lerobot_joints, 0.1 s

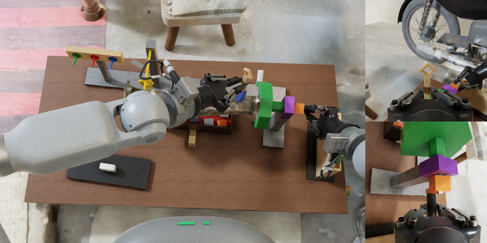R joints -61 39 14 99 -29 -10 -37, 514 -300 271, 64 25 -73, 76 -6 64, 19. L joints -4 -47 61 -106 -71 16 -11, 511 -99 446, 49 -73 -47, -83 -56 0, 12. Camera 135 35 1289, 31 1 -95, 4 -100 0
{"right_j1.pos": -61.4, "right_j2.pos": 39.4, "right_j3.pos": 13.7, "right_j4.pos": 99.1, "right_j5.pos": -28.7, "right_j6.pos": -9.5, "right_j7.pos": -36.8, "right_grip.pos": 20, "left_j1.pos": -4.3, "left_j2.pos": -47.4, "left_j3.pos": 60.9, "left_j4.pos": -106.3, "left_j5.pos": -70.9, "left_j6.pos": 15.9, "left_j7.pos": -11.2, "left_grip.pos": 12}

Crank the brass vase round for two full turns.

{"right_j1.pos": -65.8, "right_j2.pos": 38.1, "right_j3.pos": 15.4, "right_j4.pos": 101.9, "right_j5.pos": -28.3, "right_j6.pos": -10.0, "right_j7.pos": -35.2, "right_grip.pos": 16, "left_j1.pos": -4.3, "left_j2.pos": -47.4, "left_j3.pos": 60.9, "left_j4.pos": -106.3, "left_j5.pos": -70.9, "left_j6.pos": 15.9, "left_j7.pos": -11.2, "left_grip.pos": 0}
